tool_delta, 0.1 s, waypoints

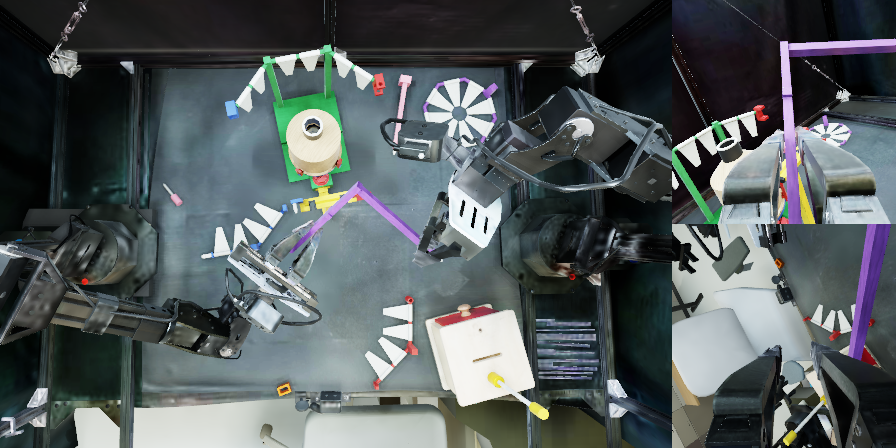R 121 493 10, -45 73 -52, 40 68 61, 22. L -22 593 45, 64 -16 75, 76 25 -60, 8. Camera 857, 2 100 9, 100 -2 0

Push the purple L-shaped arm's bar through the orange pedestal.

R500499500500500500501 L516528487495505498492
